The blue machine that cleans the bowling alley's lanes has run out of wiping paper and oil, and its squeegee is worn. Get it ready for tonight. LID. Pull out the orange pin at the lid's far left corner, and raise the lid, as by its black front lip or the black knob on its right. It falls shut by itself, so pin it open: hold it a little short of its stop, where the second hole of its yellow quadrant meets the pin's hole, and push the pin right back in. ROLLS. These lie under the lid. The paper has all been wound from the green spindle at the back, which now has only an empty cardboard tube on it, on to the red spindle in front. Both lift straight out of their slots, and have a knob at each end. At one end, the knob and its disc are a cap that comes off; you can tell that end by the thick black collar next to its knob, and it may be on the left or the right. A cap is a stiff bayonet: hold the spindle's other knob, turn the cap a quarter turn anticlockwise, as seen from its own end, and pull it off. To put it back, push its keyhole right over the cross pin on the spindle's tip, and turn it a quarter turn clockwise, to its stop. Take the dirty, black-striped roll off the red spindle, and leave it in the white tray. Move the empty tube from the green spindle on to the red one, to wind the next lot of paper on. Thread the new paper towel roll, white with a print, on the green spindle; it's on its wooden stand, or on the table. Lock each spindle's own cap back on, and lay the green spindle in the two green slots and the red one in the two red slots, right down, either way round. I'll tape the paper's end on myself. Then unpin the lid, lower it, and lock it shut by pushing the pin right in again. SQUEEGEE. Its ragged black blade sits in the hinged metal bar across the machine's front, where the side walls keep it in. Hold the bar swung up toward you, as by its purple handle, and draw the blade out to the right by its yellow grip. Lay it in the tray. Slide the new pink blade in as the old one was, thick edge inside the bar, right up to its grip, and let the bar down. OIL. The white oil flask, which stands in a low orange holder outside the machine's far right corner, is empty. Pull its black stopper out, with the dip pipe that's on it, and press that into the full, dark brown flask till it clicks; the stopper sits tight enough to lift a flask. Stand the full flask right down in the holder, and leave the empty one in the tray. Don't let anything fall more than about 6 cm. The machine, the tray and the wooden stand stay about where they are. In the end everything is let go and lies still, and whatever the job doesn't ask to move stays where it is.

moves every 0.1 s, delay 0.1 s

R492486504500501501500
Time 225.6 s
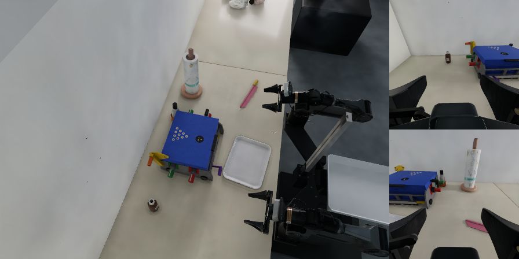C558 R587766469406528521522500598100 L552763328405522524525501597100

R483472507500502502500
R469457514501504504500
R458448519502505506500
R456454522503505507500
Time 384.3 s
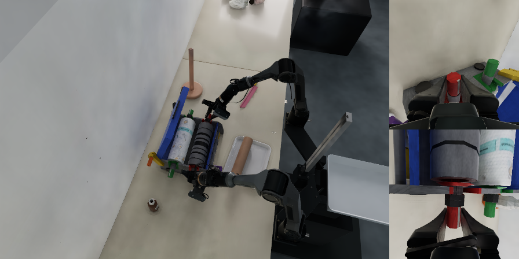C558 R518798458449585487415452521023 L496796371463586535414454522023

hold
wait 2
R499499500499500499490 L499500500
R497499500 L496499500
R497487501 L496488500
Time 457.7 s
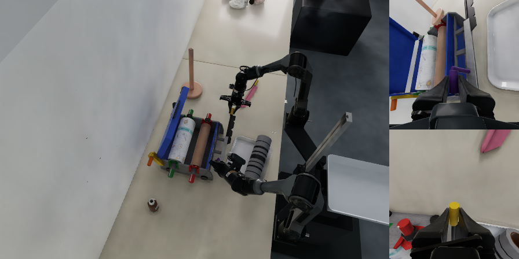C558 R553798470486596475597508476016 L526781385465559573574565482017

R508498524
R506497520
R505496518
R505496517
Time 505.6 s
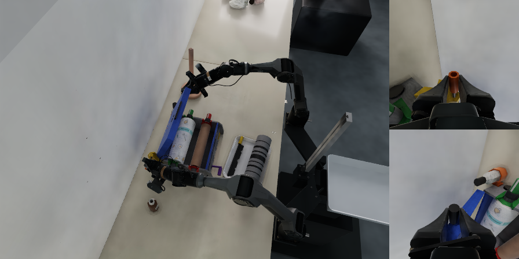C558 R490752464417555488556582487018 L448778379434558548441421515017

R533518492498500494490
R532521492499500494490
R530524492498501494490
R529527494499501494490
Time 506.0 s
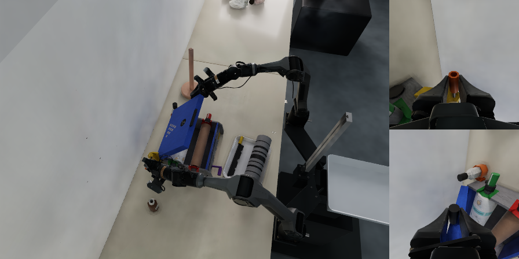C558 R501758461422561487562577485018 L448778379435558548441421516017

R526529495499501495490
R523530495499501495490
R520533496499501495490
R517534497499501495490
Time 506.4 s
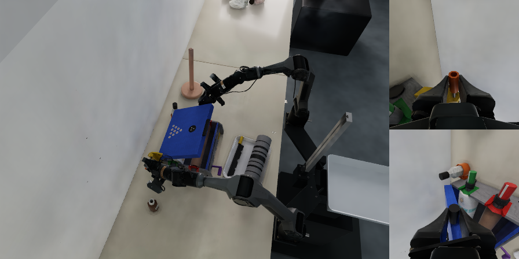C558 R510768459427567486568571484018 L448778379435558548441421516017

R511524499500501497490
R507521500500501497490
R505520500
R506521500500501498490
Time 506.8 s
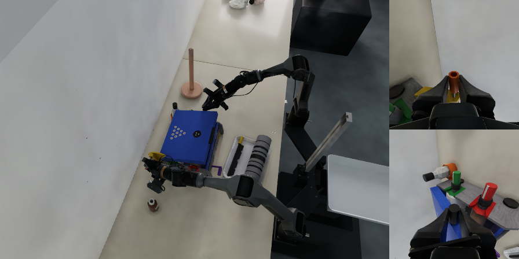C558 R513775458430570485571568483018 L448778379435558548441421516017

R504516501
R502513501500501498490
R501511501
R501511501
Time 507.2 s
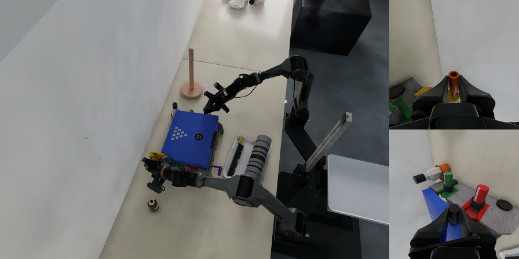C558 R515780458432572484573566482018 L448778379435558548441421516017

R501510501500501499490
R501510502
R501509501
R501509501501501499490
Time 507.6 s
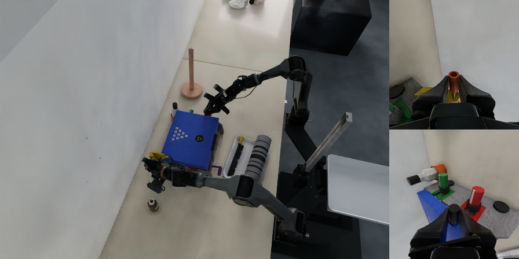C558 R516784457433573484574564482018 L448778379435558548441421516017

R501507502
R500504502
R500504501
R500504501
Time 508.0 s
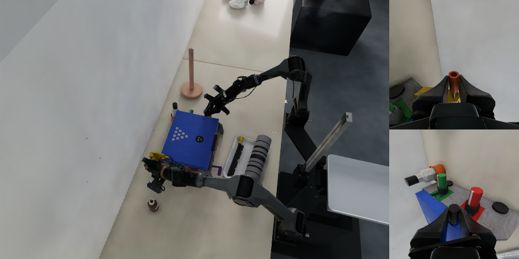C558 R516784457433573484575564482018 L448777379435558548441421516017

R500504501
R500504501
R500503501
R500503501
R500503501
R500503501
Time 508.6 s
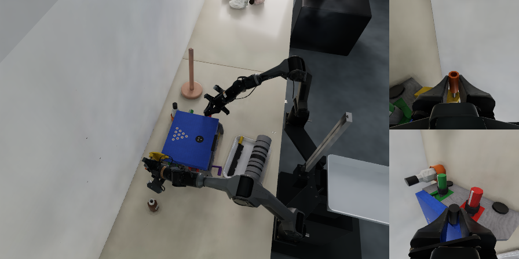C558 R516784457433573484574564482018 L448777379435558549441421516017

R500503501
R500503501
R500503501
R500503501
R500503501 L501500505
R500503501 L502500510500500501490
R500503501 L502500510
R500503501 L502500511
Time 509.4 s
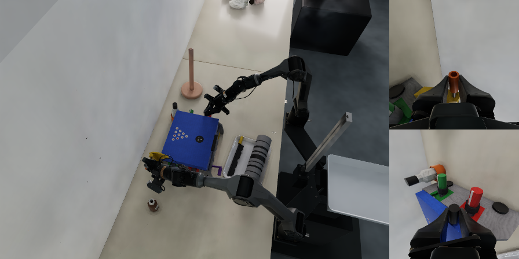C558 R516784457433573484574564482018 L448777379435558548441421516017

R500503501 L502500513
R500503501 L503500515
R500503501 L503500516
R500503501 L503500517
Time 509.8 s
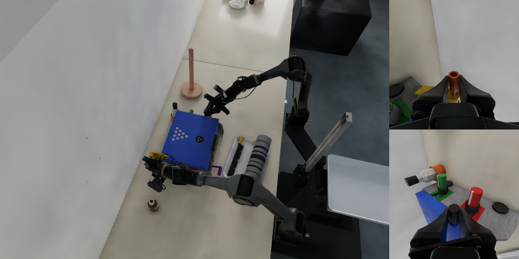C558 R516784457433573484574564482018 L448777381434559548441421516017

R500503501 L503500518
R500503501 L503500516
R500503501 L502500512
R500503501 L501500510
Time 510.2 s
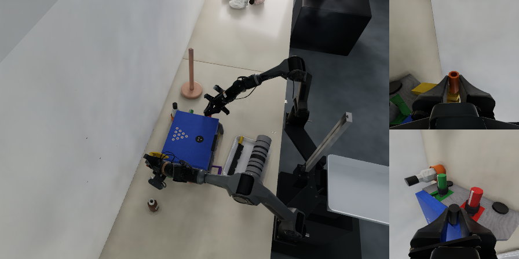C558 R516784457433573484574564482018 L449777383435559548441421516017

R500503501 L501500509
R500503501 L501500509
R500503501 L501500509
R500503501 L501500507
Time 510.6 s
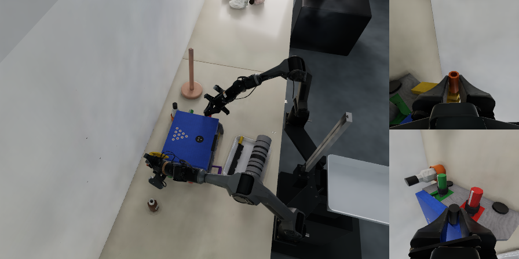C558 R516784457433573484574564482018 L449777384434558548441421516017

R500503501 L500500504
R500503501 L500501504
R500503501 L500501503
R500503501 L500501503
R500503501 L500501503
R500503501 L500500503
R500503501 L500500503
R500503501 L500500503
R500503501 L500500503
R500503501 L500500503
R500503501 L500500502
R500503501 L500500503
R500503501 L500500499
R500503501 L499500495
R500503501 L499500495
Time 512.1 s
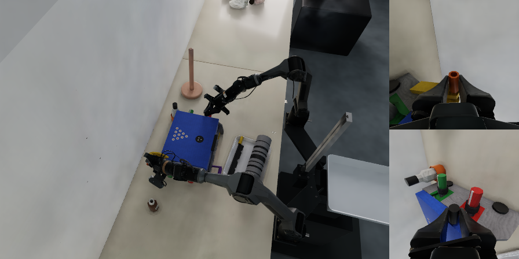C558 R516784457433573484574564482018 L449777385434558548442420516017

R500503501 L499501495
R500503501500501500522 L500501496501500499524
R500503501500501500522 L499500495501499499524
R500503501500501499518 L499501495501499499519
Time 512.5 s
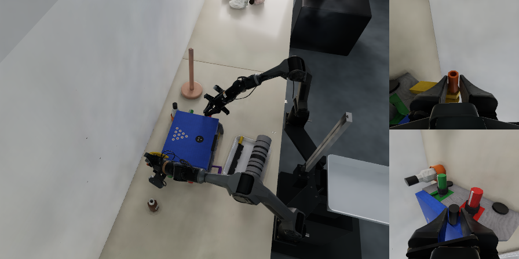C558 R516785458433573485575564483029 L449777386434557549442420516029

L497502489
R501497500 L496502487
R500496500 L497502488
R500497500 L498502490
